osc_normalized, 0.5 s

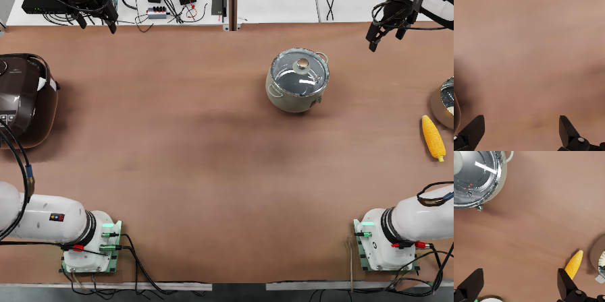R 527 -470 374, -15 -17 -97, 40 -91 10, 90. L 542 411 440, -4 2 -100, -21 -98 -2, 90. Camera -96 20 1060, 36 2 -93, 0 -100 -2

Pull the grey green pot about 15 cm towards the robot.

[-0.032, 0.292, -0.109, -0.073, 0.048, 0.348, -1.00, -0.024, -0.181, -0.044, -0.054, -0.030, -0.137, -1.00]
